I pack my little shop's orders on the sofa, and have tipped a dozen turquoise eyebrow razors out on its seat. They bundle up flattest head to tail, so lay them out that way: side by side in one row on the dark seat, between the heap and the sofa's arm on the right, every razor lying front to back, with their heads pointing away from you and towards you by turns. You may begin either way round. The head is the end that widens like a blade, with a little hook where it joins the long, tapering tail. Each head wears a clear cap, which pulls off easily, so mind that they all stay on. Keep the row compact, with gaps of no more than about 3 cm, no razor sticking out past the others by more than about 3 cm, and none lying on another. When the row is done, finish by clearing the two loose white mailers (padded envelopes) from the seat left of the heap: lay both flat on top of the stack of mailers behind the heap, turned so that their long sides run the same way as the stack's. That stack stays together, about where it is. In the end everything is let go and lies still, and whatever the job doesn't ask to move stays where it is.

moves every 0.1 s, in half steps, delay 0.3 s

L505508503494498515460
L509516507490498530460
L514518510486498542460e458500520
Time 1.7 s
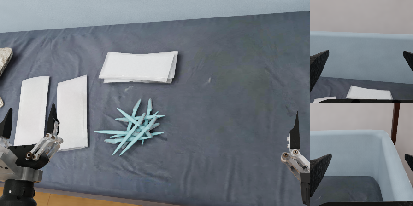C558 R529621304515498599599503485098e500600145 L401620327507489599600499493098e367602172

L516524512483498551460e442500531
L524518513483504553461
L522522511483506553474
L520520511483508553489e459508538
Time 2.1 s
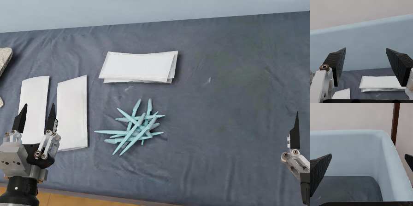C558 R529621304515498599599503485098e500600145 L403625329506501600597524494050e364602173

L518524512481508553500e454512547
L520520513483512553500
L520522511483514553500
L518524512483518553500
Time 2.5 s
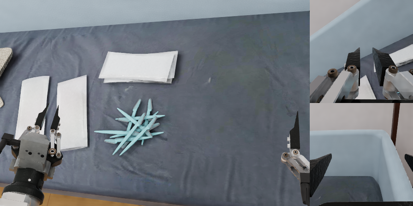C558 R529621304515498599599503485098e500600145 L406632331506518598579559485018e356603180

L520524511483520551500e468516561
L518524512483522551500e492522546
L516526510481520547500
L512524510483522547500
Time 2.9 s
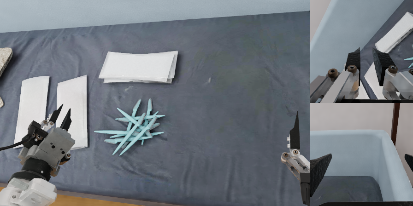C558 R529621304515498599599503485098e500600145 L409639332506534594548582467018e347606192

L514524512483526547500e487518565
L512526510483528547500e478512574
L512528512482530545500
L510530511482532545500
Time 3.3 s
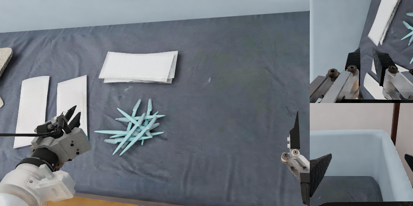C558 R529621304515498599599503485098e500600145 L411645334505548588514587452018e346610200

L508528513482534545500e499512563
L510532511482536543500e510516553
L508532511481536539500
L506532511481538537500
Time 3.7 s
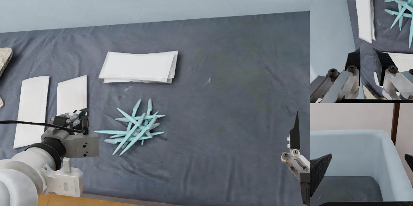C558 R529621304515498599599503485098e500600145 L414652335505562578474577441018e341611217

L504530512481540537500
L503532510481542537500
L504532512481542535500
L503534510481544533500
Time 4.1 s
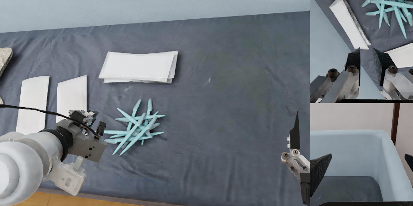C558 R529621304515498599599503485098e500600145 L416660335505576565433551446018e341612232

L502532512480546531500
L499534510480546529500
L499534510482546527500
L499534508481548525500
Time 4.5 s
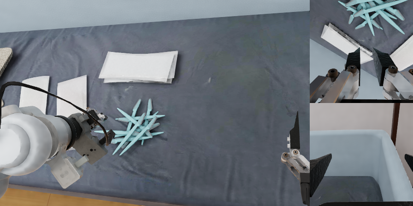C558 R529621304515498599599503485098e500600145 L417667336504586551409525467018e340610247

L499534508479550523500e497462579
L499534510479550521500e496454583
L494534513481550521500
L497534510480550517500
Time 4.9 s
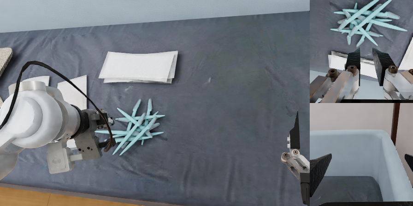C558 R529621304515498599599503485098e500600145 L418675336504593536400504500018e341606260

L503536508478552513500e496348650
L484532516480554515500e520306667
L475532520480556515500e562296661
L471530520482552515500e585326629
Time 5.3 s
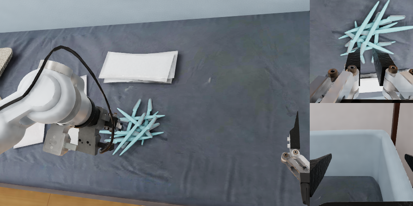C558 R529621304515498599599503485098e500600145 L421681335504598521406497533018e341597275

L469524525486548514500e595364597
L472518528495528511500
L488522516499514504500
L498518502498506500500e526490512
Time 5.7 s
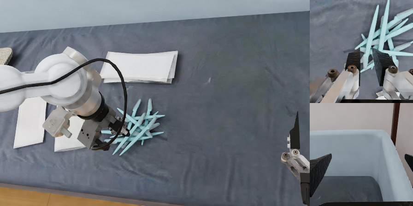C558 R529621304515498599599503485098e500600145 L421689335504600502426501568018e351563304

L500508498e520488511
L499500504
hold
hold
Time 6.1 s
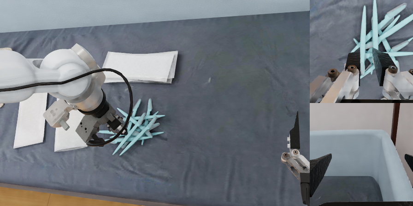C558 R529621304515498599599503485098e500600145 L419693337501600500433501575018e359556310

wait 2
L497516492500500500505
L495534482500502500505
L492552473e530510510
L492560473e540510514
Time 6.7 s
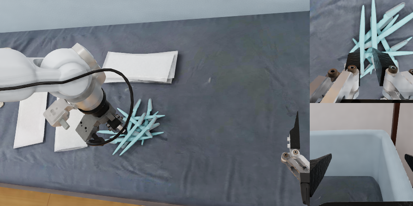C558 R529621304515498599599503485098e500600145 L419693338501600501434500575018e361555311

L490552487
L493546493
L497536494e534510509
L497528496e536500511
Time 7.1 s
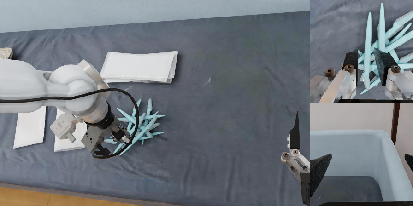C558 R529621304515498599599503485098e500600145 L419701334502600501434501575022e365557312

L496512503
L496504503
hold
hold
